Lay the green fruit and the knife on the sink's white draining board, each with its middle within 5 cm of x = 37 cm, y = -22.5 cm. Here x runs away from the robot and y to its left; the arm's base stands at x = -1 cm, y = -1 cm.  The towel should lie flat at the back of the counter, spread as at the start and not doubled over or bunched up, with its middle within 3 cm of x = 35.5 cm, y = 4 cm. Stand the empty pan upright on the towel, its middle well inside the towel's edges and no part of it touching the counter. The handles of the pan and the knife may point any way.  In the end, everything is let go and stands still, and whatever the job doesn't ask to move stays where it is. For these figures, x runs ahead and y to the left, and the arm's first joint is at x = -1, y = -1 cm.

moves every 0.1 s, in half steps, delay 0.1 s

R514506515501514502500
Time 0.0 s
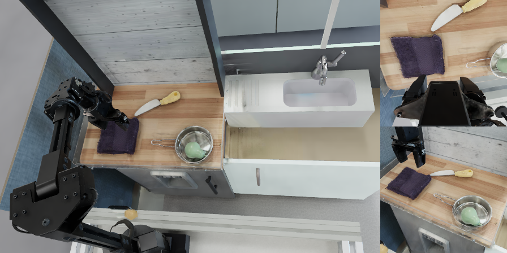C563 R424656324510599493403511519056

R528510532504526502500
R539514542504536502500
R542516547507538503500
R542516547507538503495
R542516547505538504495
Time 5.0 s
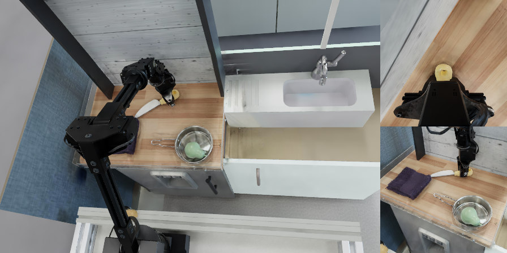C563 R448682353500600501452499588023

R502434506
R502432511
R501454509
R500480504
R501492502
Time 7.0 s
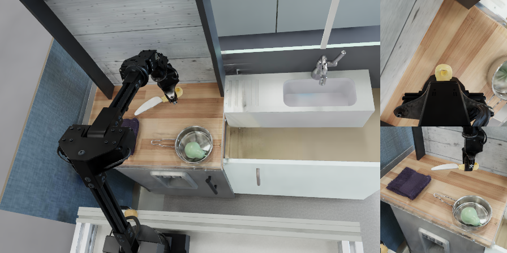C563 R455671348500600499457501590023

R563498457502516499500
R566500458501514502500
R567502459501516502500
R570502464502518499500
R570500469502518499500
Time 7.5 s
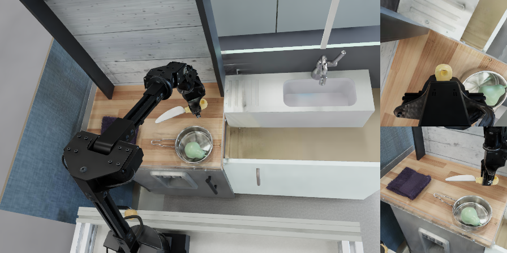C563 R470670338499600499468501595023

R571502471500518500500
R574502478501518502500
R577502486501518502500
R577502491500516500500
R576506496498516501500
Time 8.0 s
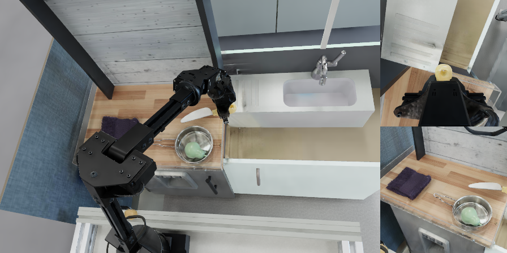C563 R488669333501600502481498598023

R576508503498516501500
R575508506498516501500
R570510512498514501500
R562510515498514501500
R552510514498512501500
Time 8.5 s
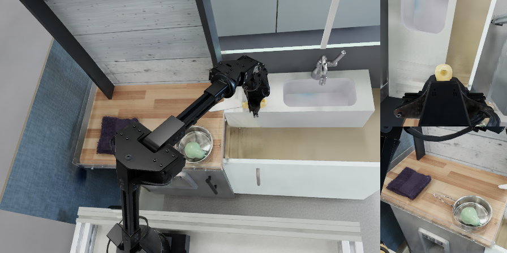C563 R505668336501600502494498600023

R538510511498508501500
R527522504
R520528501
R517526501498504501500
R514522500
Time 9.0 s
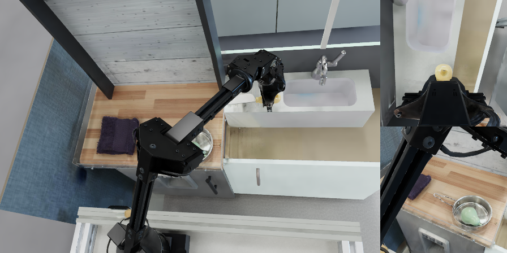C563 R512671339500600501497499600023

R513520499
R509514499
R506514498
R505518497
R506522494
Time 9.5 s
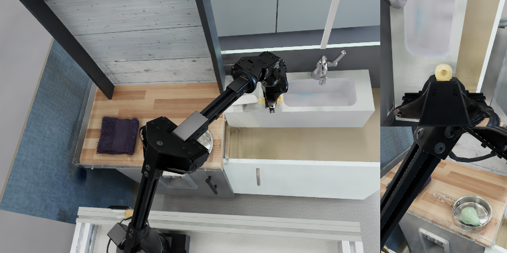C563 R513674340499600501498499600023

R504518495
R504512495500502500517
R504508495500502500517
R504508495500502500511
R505506497
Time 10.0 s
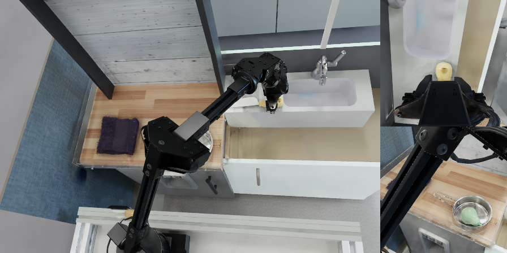C563 R514675340499600501498499600038

R505506497
R503504498
R501504497
R499504498
hold
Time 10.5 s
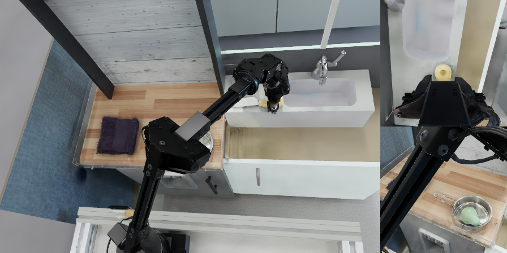C563 R514675340500600501499499600039

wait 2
R493478497
R486454493
R480456491500490500500
R477464491502480499500
R474480488500470500500
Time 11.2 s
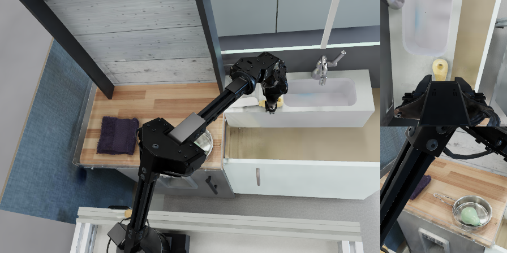C563 R513671338500600501496499600039

R472488490500462500500
R468488487502462499500
R461486487502462499500
R456486488502460499500
R453486490502460499500
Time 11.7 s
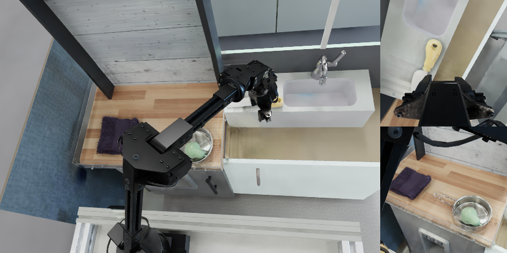C563 R506670332499600498465501594039

R452486488503460501505
R452488488503460501505
R452488488503460501500
R452488488503458501500
R455488489502460499500
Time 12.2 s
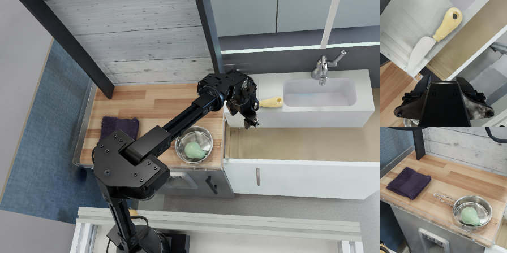C563 R496669327498600498434500576043

R454488487502460499500
R454488487504460500500
R454488487504460500500
R454488487502460499505
R454488487502460499505
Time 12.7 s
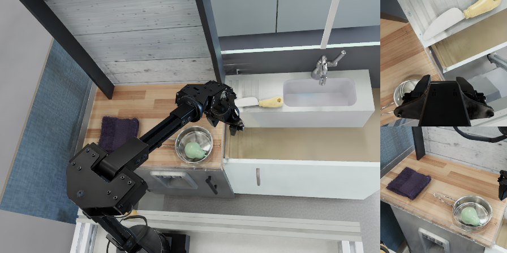C563 R486667322499600498413500548045

R454488487503458501500
R455488486503460501500
R454488487504460500500
R453490485502458499500
R455490486502460499500
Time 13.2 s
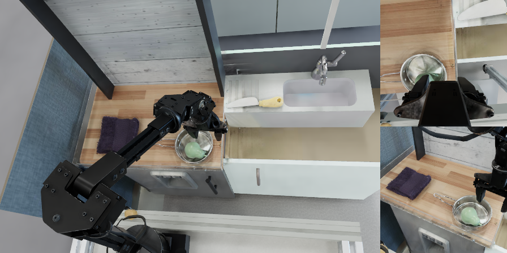C563 R476666317499600498401499515048

R459490488503462501500
R473492496503476501500
R479496497503480501505
R478500495502472499505
R480506499502482499500
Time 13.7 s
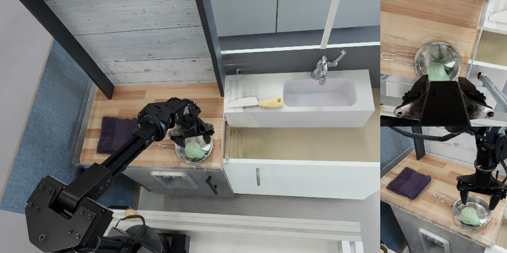C563 R470665314499600498401499489051

R487510501503494501500
R489512502
R488512500
R490512499
R488512500
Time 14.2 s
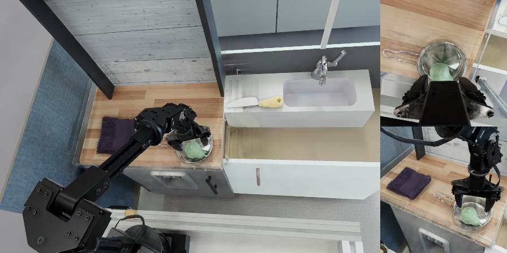C563 R468668314500600500401500485052

R489506502
R492502503
R493500504
R492500503
R493500504
R495500503
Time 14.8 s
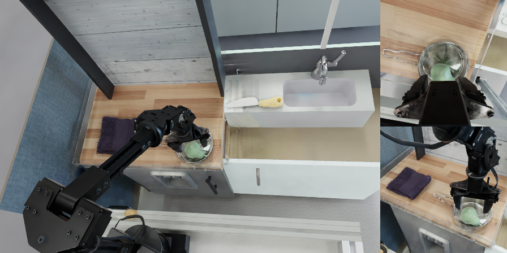C563 R467669314500600500401500484052

R497500502
hold
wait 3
R498516501500496500500
R497532502500492500500
R497540499498494501500
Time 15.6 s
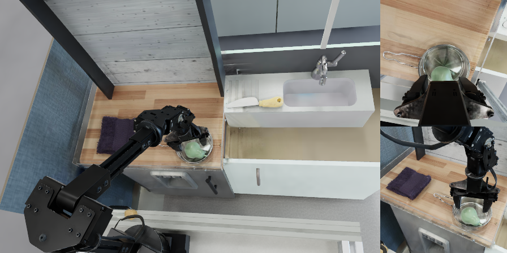C563 R467670315500600502402500482052

R498540497
R499532498
R498526497
R499516498498500501494
R501506497497500499494
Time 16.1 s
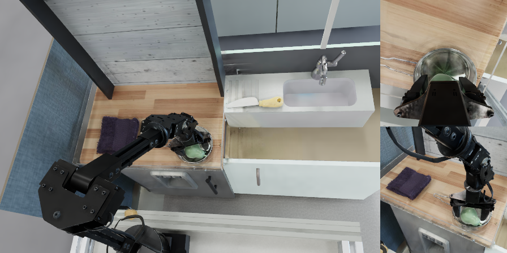C563 R467679315500600501402500481051

R501502497499498498488
R499500498500498500488
R499500498500500500488
R502500499500500500488
R500500500500498500488
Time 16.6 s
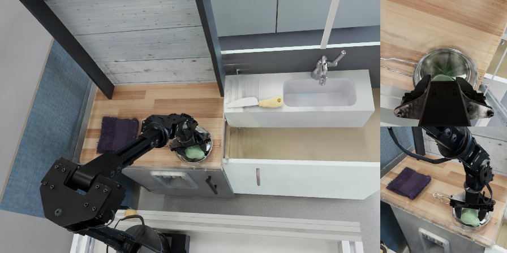C563 R466679315500600501402500481042

R500500500500500500488
R502500499500500500494
R500500500500500500494
R501472502500500500494
R502444503500500500504
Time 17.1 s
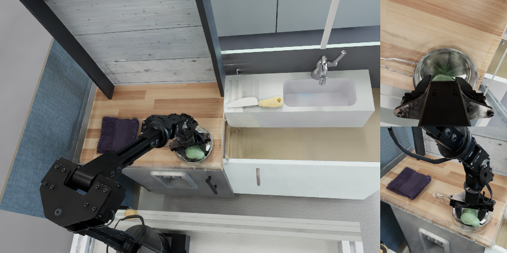C563 R466679314499600500402499481041

R502436506
R507436510
R504462507
R503484505
R503494501
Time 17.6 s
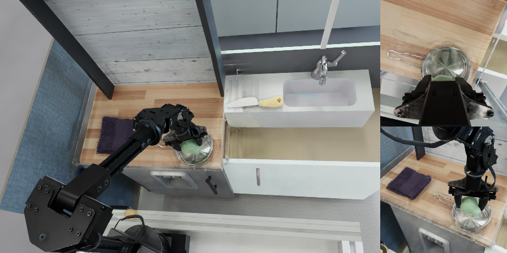C563 R466669314498600500402498480041

R503496501
R504494502
R501496502
hold
hold
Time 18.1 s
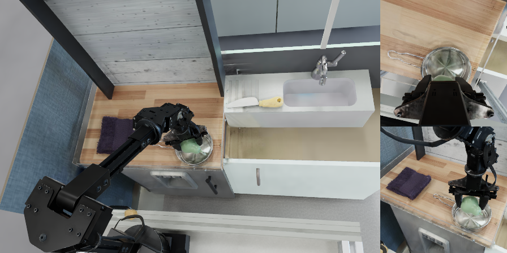C563 R466668315498600499402498480041

hold
R525500513500504500500
R551500527503510501500
R563500535504516500500
R567508530499518503500
R567508533501518502500
R546508520501512502500
